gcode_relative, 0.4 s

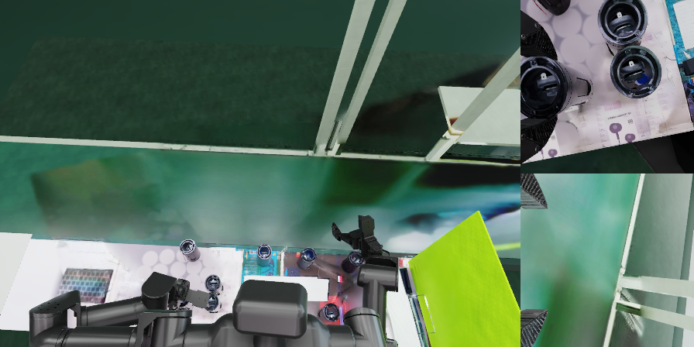R 477 -336 206, 79 22 -58, 29 -96 2, 105. L 168 313 171, 0 2 -100, -97 26 0, 62. Camera -4 28 1489, 48 -1 -88, 1 -100 1

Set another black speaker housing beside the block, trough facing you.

T2 G91 G1 X-0.8 Y-8.8 Z-5.1 A-0.6 B0.0 C3.5 S51.2
